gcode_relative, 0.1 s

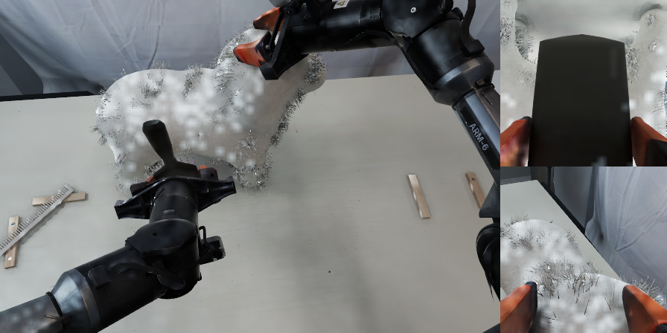R 439 -80 376, 55 69 -48, 81 -58 10, 59. L 312 52 215, 80 1 -60, -7 99 -9, 68. Camera 1 0 701, 55 -11 -83, -14 -99 3

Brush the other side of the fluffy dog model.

T1 G91 G1 X0.0 Y0.0 Z0.0 A0.0 B0.0 C0.0 S59.6
T2 G91 G1 X-2.3 Y-28.2 Z-2.4 A-4.8 B1.3 C1.9 S27.7
